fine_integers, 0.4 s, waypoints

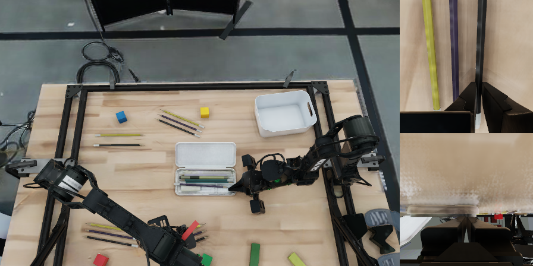R -35 -108 20, -8 87 -49, -100 -9 0, 0. L -225 99 17, 1 1 -100, -94 -33 -1, 5. Camera -302 -3 1035, 42 0 -91, -2 -100 -1
-3517,-10843,2020,-16637,15127,9693,0,-22453,9885,1741,-25497,18067,-24,537

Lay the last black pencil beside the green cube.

-3520,-11127,1673,-16833,15339,9473,0,-22382,9882,1397,-25461,18043,-59,1796
